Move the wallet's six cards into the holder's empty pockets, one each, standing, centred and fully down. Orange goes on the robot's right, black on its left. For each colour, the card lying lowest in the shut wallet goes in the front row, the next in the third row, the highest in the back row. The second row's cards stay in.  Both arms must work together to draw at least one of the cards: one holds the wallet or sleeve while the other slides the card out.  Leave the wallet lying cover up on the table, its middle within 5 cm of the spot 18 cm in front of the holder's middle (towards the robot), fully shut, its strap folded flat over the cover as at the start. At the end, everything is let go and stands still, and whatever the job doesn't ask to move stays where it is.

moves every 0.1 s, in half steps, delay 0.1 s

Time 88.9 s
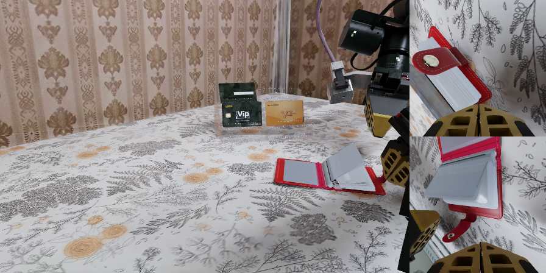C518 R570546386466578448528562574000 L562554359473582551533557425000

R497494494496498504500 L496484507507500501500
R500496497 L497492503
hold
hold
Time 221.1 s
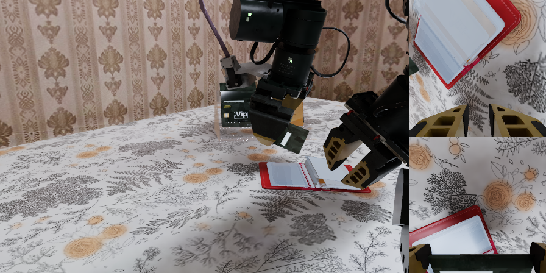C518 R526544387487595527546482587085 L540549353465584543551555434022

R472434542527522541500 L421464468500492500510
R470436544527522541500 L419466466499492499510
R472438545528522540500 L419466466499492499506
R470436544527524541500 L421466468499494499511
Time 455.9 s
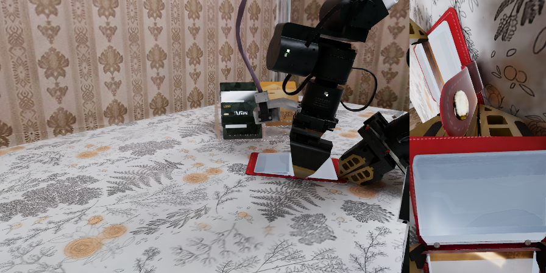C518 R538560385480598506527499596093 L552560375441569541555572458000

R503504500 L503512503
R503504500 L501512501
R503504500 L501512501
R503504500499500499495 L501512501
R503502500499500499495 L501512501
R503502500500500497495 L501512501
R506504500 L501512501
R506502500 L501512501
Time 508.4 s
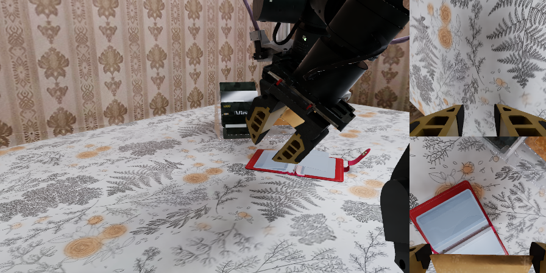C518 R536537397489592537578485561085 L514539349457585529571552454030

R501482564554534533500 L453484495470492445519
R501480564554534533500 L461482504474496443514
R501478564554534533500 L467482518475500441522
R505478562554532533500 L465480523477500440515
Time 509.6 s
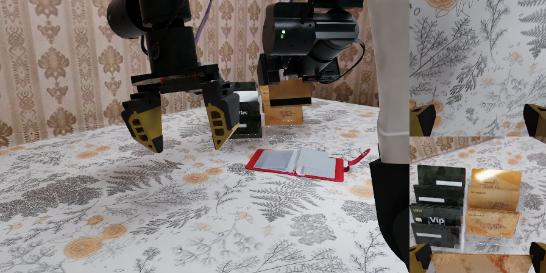C518 R538527418488548587599498515085 L492539351513599490593484467079

R518542569534516499500 L512478508506506497500
R514548567527510495500 L509484505
R506546546520504494500 L506488503
R502538527515500492500 L501490501
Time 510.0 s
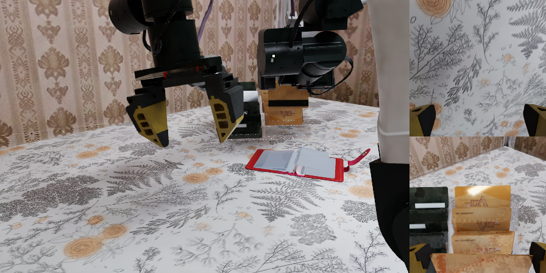C518 R541530428495538593600501505085 L493537352516598491591482464079

R499528513514498491500 L499492501
R502524507514498491500 L497492503
R505524507514498488500 L499494501
R507524507514498488500
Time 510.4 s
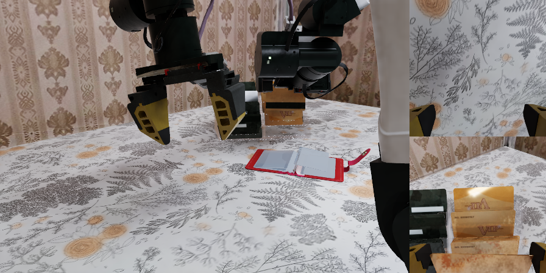C518 R540532430495537593600503504085 L494537352516598491591482463079

R507524507511500488500
R504520504508500491500
R501512501504500496500
hold
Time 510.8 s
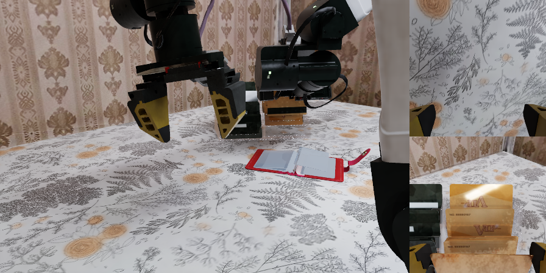C518 R541535431496532595600497505085 L494536352516598492591482463079

hold
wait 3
R503502500
R503506500
R503510500
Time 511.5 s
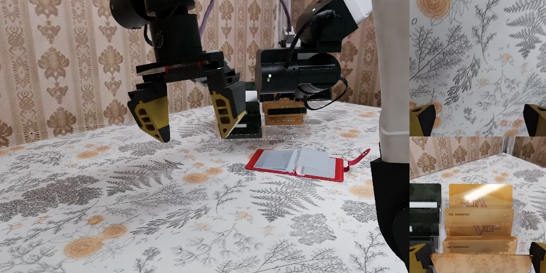C518 R541535431496531595600497505085 L494536352516598492591482463079

R500510500
R497512500
R497514500
R499516499
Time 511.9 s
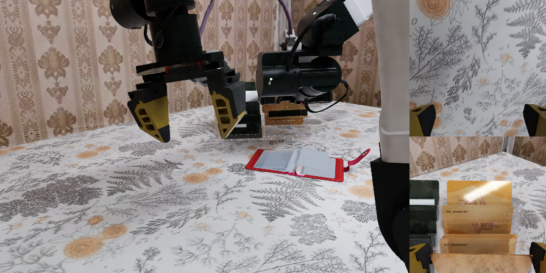C518 R542536431496531595600497505085 L494536352516598492591482463079

R499520499
R499522499
R499522499
R500522500
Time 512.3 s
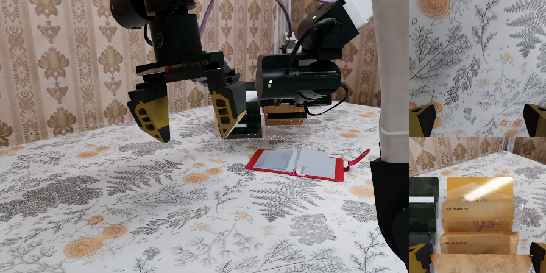C518 R542538431496531595600498505085 L494536352516598492591482463079

R500522500
R500522500
R497522500
R497518500
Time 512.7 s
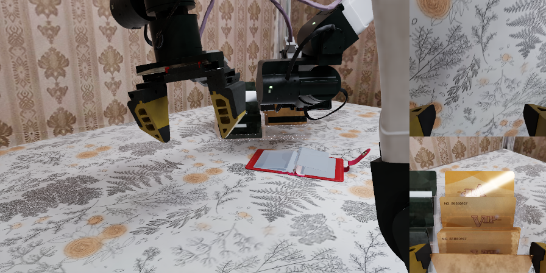C518 R542540431496531595600498505085 L494536352516598492591482463079

R499514499
R499510499
R500510500
R500510500
R500510500
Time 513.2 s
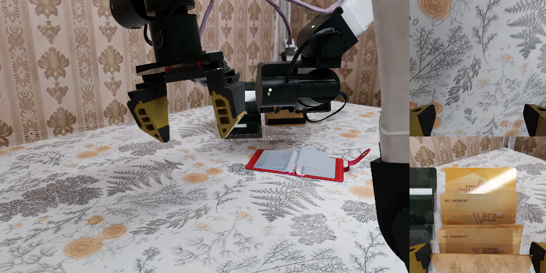C518 R541541431496531595600498505085 L494536352516598492591483463079

R499508499
R500506500
hold
hold
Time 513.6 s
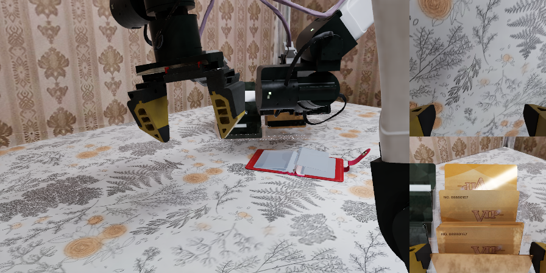C518 R542542431496531595600497505085 L494536352515598492591483463079

hold
R501504499
R501508499
R501512499
R499514499
R499516499
R499514499
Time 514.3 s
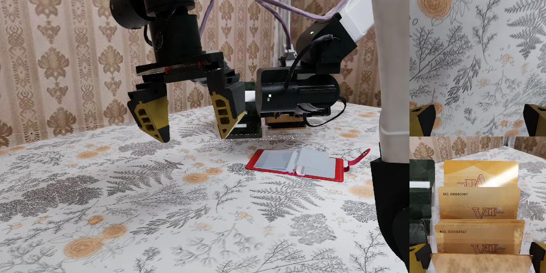C518 R542543431496531595600497505085 L494536352516598492591483463079

R500514500
R500512500
R501514499
R500514497
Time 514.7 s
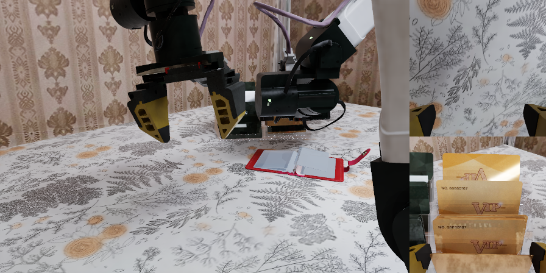C518 R542545431496531595600497505085 L494536352516598492591483463079

R499512499
R500508500
R500504500
hold
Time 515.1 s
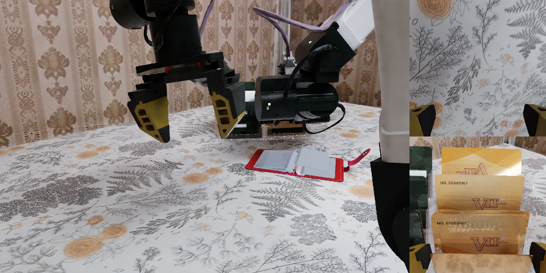C518 R542546431496531595600496505085 L494536352516598492591483463079

hold
R500504500499500501504
R501504499
R501504499500500500514
R501504499500500500508
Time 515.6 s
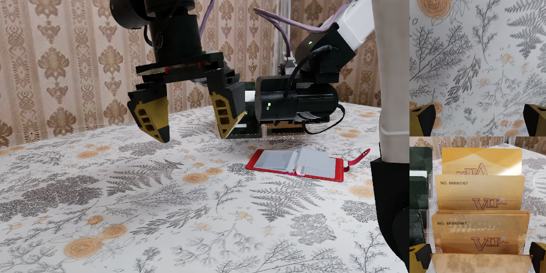C518 R541546431496531595600497505084 L494536352516598492591483463079

R500504500500500500505
hold
hold
hold
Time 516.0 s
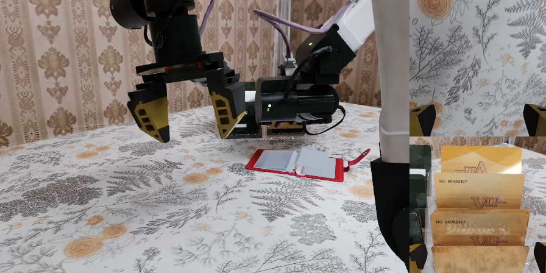C518 R542547431496531595600497505092 L494536352515598492591483463079

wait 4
R501488493497500500500
R501478487
R502464480492500500500
R499448475486500501500
R497422465473500502500
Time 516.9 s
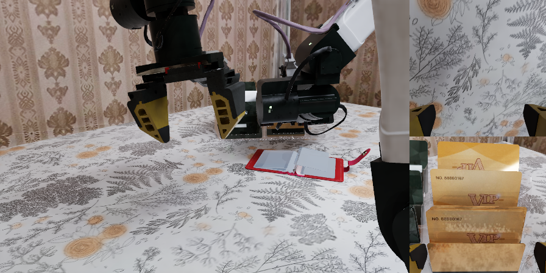C518 R543547431497533594600495505092 L494536352515598492591483463079

R498398458463500504500
R514400447455494507490
R527408438452486513490
R543434428451478512482
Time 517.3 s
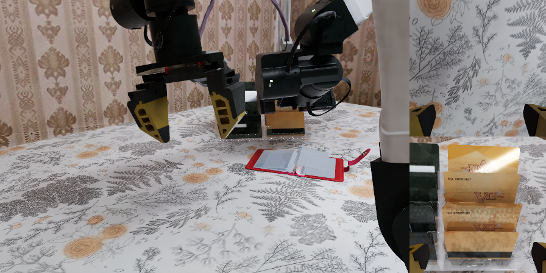C518 R542540425496547588600496507085 L494536352515598492591483463079

R548466422451472512487
R539486419450468513481
R532490418448466517487
R525484417447466522481 L525504534
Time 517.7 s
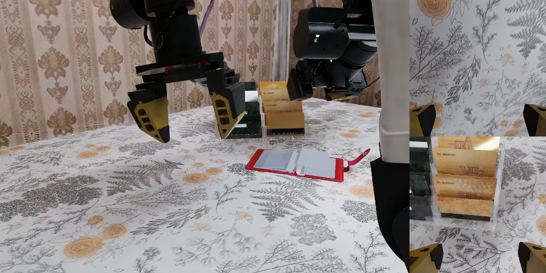C518 R552537414486566574598501518062 L494536352515598492591483463079

R521478416447464525487 L552506570
R517482414447464525481 L573510601
R515486416447464525488 L575512616
R506498423446464523482 L571514618503490497500
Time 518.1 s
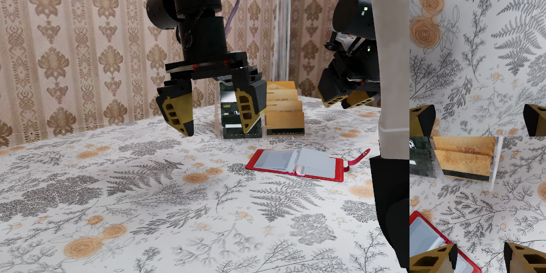C518 R559538404473580553595512530038 L503537361514599490590484459079

R497506432446466523488 L571512618501488496500
R484514441444466525482 L575512619503488494500
R476520450444466525488 L581512616501488493500
R466522457443466526482 L582516603498488490500
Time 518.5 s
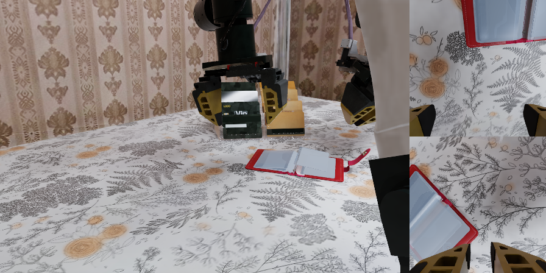C518 R564545396465589528590523538015 L514538380511599493590487458079

R459518456442466528488 L580520593495488490500
R456496459454472529500 L559544557493490490500
R458478463470478527500 L538568527490490490500
R463470469484482523500 L519558504490492490500
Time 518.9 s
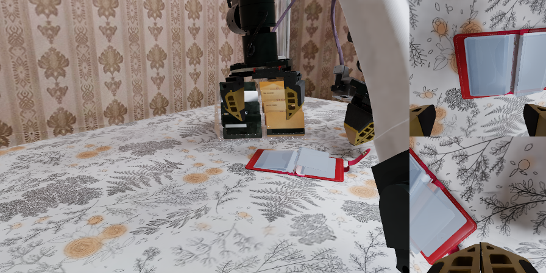C518 R563552394460592504585535538000 L525542395511599494591488460079

R471470478491488519500 L507544504494494492500
R478474485494490516500 L505528507498496493500
R481476488495492514500 L505522507500496492500
R484478491496494513500 L503522506500496492500
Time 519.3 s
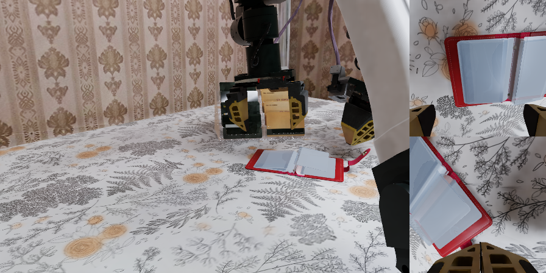C518 R561551391456590498582541540000 L526545395511599492591487461079

R488480495496496510500 L504520504500498492500
R491480497499498507500 L504518504498498493500
R494484500 L500516503497498494500
R497492503 L499510501
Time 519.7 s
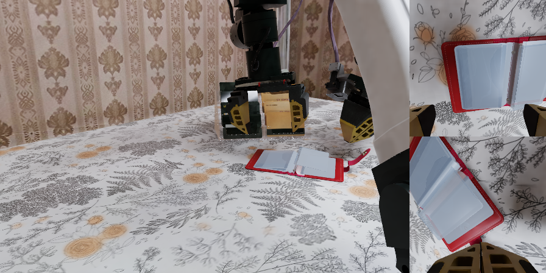C518 R560549390453588495579545541000 L527547395514599492591484462079

R497496503
L499492504
L499492504
L499492504
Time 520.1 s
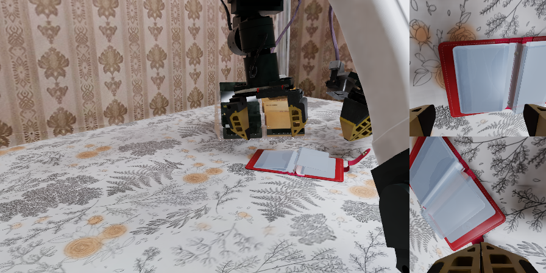C518 R559549390452588495579545541000 L527549395515598491591482463079

L499492504
L499492504
L500492503
L500496500
hold
L500498497
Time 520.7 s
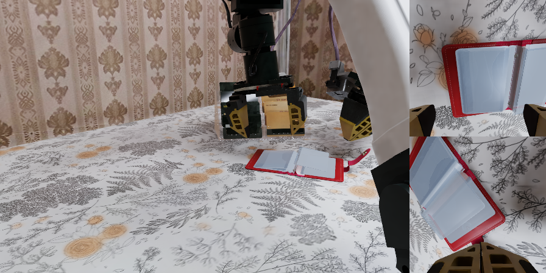C518 R559549390452588495579545541000 L527548396515599492591483463079

L500498497
L500498497
hold
R503502500 L501498496
R503504500 L501498496
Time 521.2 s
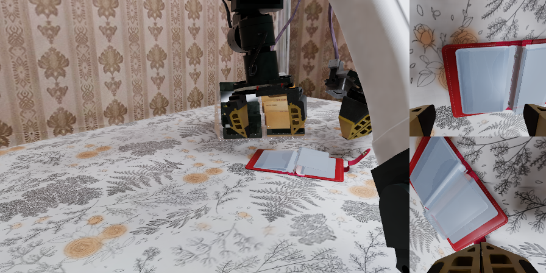C518 R559548390452588495579545541000 L527548396515599492591483463079

hold
R494522497 L498514490
R489538498 L495528485
R484548496 L495538482500498500500
R486550498 L492538488
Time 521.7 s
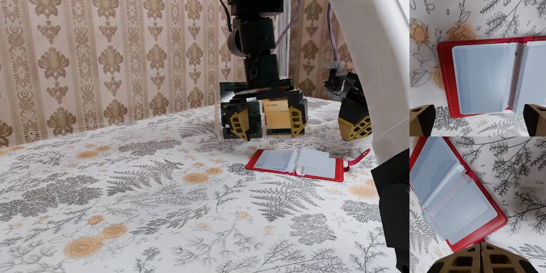C518 R558550390453588495579545541000 L527551394516598489591481463079

R489542498 L489526500509498503500
R491534497 L488518508511498502500
R497534497 L490512507511498502500
R503536497 L492510506511498502500
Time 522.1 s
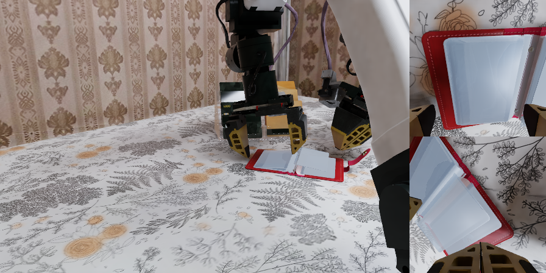C518 R556553390452587495579546541000 L526557391516598487591480465079

R507540498 L493508507510500504500
R510544498 L493506507511500502500
R513548498 L493508510511500502500
R513542498 L493508510509500503500
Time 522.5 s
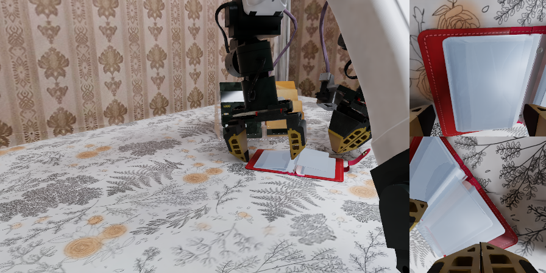C518 R555555390451587495578546541000 L526558391516598488592481465079

R513536498 L493508510509500503500
R513530498 L493506510509500503500
R513530498 L493506510509500503500
R515530498 L493508510509500503500
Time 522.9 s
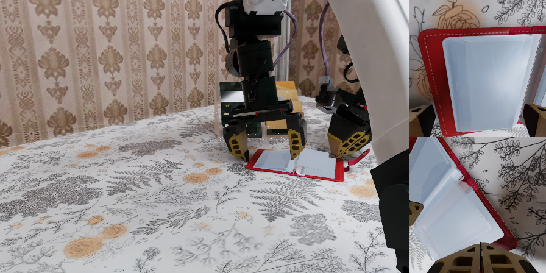C518 R555556390451587495578547541000 L526558391516598488592481465079

R515530498 L493508510509500503500
R513526498 L493506507507500501500
R507516498 L495506506
R500504500 L495506506
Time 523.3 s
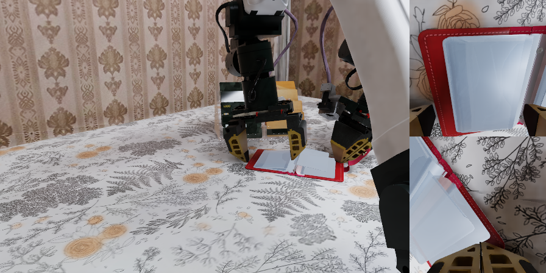C518 R557559390453588495579545541000 L526558391516598489592481465079

L495506506
L495506506
L495506506
L495506506
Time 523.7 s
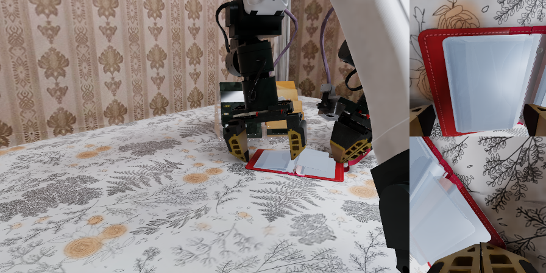C518 R556560390452588495579545541000 L526558391516598489592481465079

R501504501 L495506506
R503508500 L495506506
R501508501 L495506506
R501508501 L495506506
R501508501 L503506503
R501508499 L513504498
R501508499 L521504495
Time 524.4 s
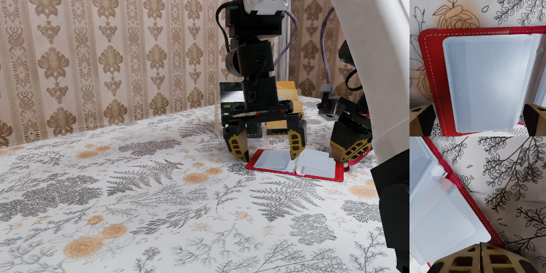C518 R556560390452588495579546541000 L526559391516598490592482464079

R501508501 L530502495
R501508501 L528494493
R501508501 L529484492
R503506500 L527472492
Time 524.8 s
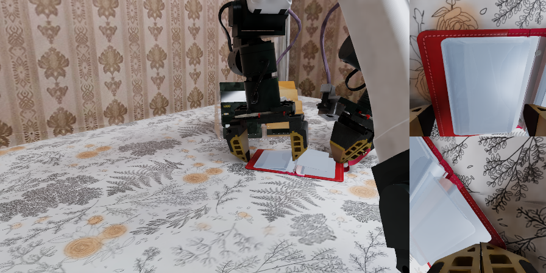C518 R556560390452587495579546541000 L527559391515599492592484465079

R501508501 L525462491
R503508500 L527454492
R503508500 L528446490
R503508500 L529442489
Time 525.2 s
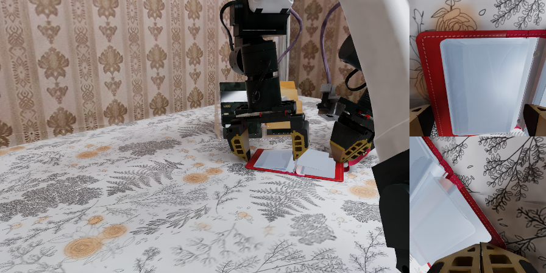C518 R556560390452587495579546541000 L527558391514599493593484466079

R501508501 L529446489
R501508501 L531448488
R501506501 L532450489
R503506500 L533448487
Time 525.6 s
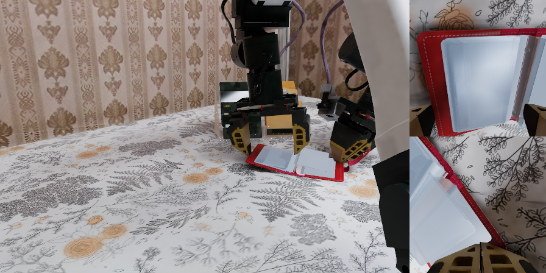C518 R556560390452587495579546541000 L527555391513599493593485466079

R503506500 L533446487
R503508500 L533452487
R501508501 L532456489
R501508501 L522462491
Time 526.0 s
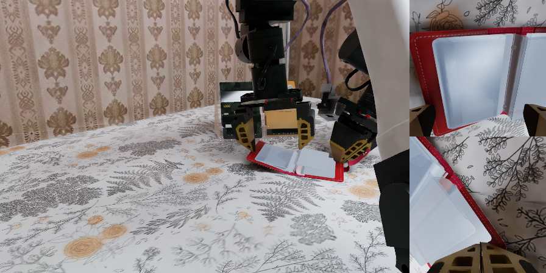C518 R556560390452587495579546541000 L529553390514599492592484465079

R501508501 L514464494
R503508500 L513464495
R503508500 L513464495
R503508500 L513468498
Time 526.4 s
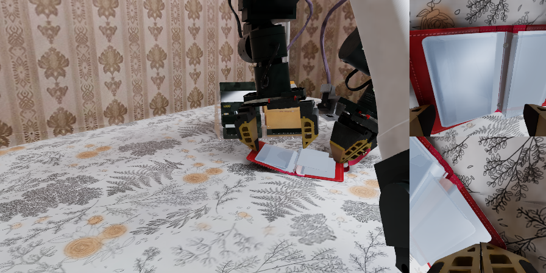C518 R556560390452587495579546541000 L530553389514599491592483465079

R501508501 L510478498
R501506501 L507492498
R501508501 L503502497
R503506500 L499506499
